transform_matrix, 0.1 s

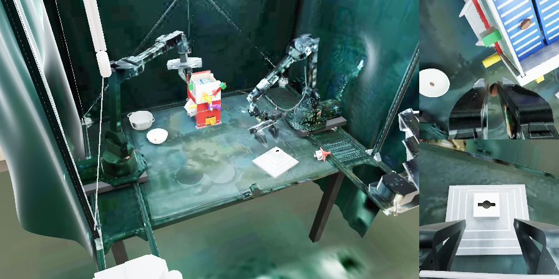R -157 -163 95, -68 -20 -71, -28 96 0, 55. L 212 88 267, 0 -14 -99, -42 -90 13, 10. Camera -1021 484 936, 73 -30 -62, -38 -93 0
right matrix: -0.683 -0.279 -0.675 -0.157 -0.195 0.960 -0.200 -0.163 0.704 -0.005 -0.710 0.095; gripper: 0.055
left matrix: 0.908 -0.419 -0.002 0.212 -0.416 -0.899 -0.137 0.088 0.056 0.125 -0.991 0.267; gripper: 0.010

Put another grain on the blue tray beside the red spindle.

right matrix: -0.683 -0.278 -0.676 -0.157 -0.195 0.960 -0.198 -0.163 0.704 -0.003 -0.710 0.095
left matrix: 0.888 -0.461 0.008 0.218 -0.451 -0.872 -0.191 0.046 0.095 0.166 -0.982 0.272; gripper: 0.000
